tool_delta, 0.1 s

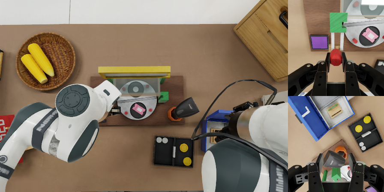R 235 567 -15, 0 100 0, -59 0 -81, 52. L -155 719 29, -1 100 -4, 100 1 2, 26. Camera 870, -1 99 13, 100 1 0

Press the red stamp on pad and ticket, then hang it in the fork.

R500500500500500500501 L508509502501503502474
